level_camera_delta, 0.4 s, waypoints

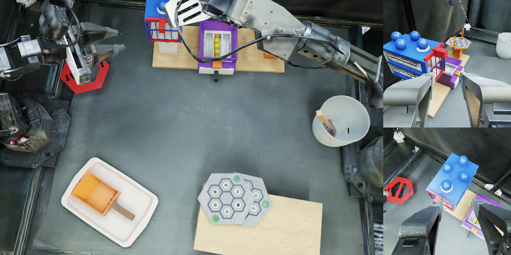R -5 582 452, -40 67 62, 85 3 52, 36. L -151 646 393, 87 27 40, 42 0 -91, 29. Camera 916, 1 96 30, 100 -1 0

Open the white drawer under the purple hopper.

R561651451485542494499 L500500500500500500501
